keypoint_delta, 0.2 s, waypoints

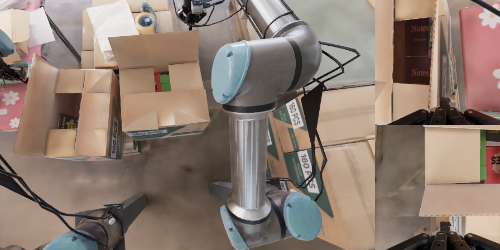R 69 705 658, 1 100 -8, -99 0 -14, 0. L -612 745 374, 24 97 0, -97 24 -5, 0. Camera 1156, 8 96 26, 100 -8 0

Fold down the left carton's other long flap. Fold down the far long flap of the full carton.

R503497478505500501496500500 L517494501500500500500500500
